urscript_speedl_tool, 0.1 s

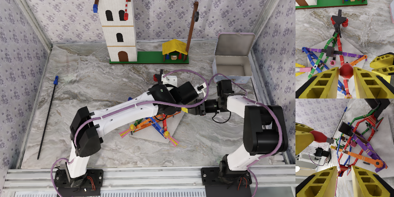R 144 842 418, -95 29 7, 28 82 49, 23. L 64 775 425, 4 81 59, 100 -1 -6, 23. Camera 953, -2 87 49, 100 2 0

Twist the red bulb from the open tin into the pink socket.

speedl(in_tool([0.000, 0.000, 0.000, 0.00, 0.00, 0.00]), a=5) # right
rq_move(192) # right
speedl(in_tool([-0.014, -0.035, 0.022, 0.25, -0.19, -0.57]), a=5) # left
rq_move(255) # left
